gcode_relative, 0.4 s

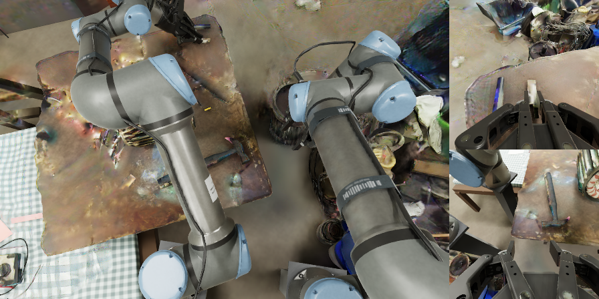R 390 -66 175, -43 48 -76, 83 55 -13, 60. L 795 282 22, 10 -66 -75, -99 -14 0, 16. Camera 76 2 975, 31 12 -94, 15 -99 -8

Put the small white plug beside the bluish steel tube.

T1 G91 G1 X0.0 Y0.0 Z0.0 A0.0 B0.0 C0.0 S59.9
T2 G91 G1 X0.1 Y0.8 Z0.4 A0.0 B0.0 C0.0 S35.8
